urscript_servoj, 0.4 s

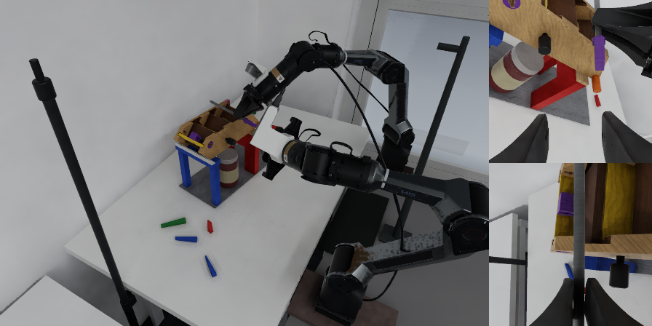R joints 47 110 -115 -6 51 63, 377 96 297, 56 50 -66, -3 -79 -62, 6. L joints 5 48 -43 -61 49 16, 251 177 293, 71 -57 -41, -13 -68 72, 32. Camera -27 787 775, 38 -68 -63, -87 -49 0
servoj([0.8284, 1.9192, -2.0098, -0.1005, 0.8852, 1.0947]) # right
rq_move(237) # right
servoj([0.0897, 0.8461, -0.7468, -1.0607, 0.8506, 0.2743]) # left
rq_move(161) # left

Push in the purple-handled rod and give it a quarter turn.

servoj([0.9060, 1.9110, -1.9349, -0.1306, 0.7834, 1.2384]) # right
rq_move(255) # right
servoj([0.0895, 0.8456, -0.7382, -1.0573, 0.8247, 0.2807]) # left
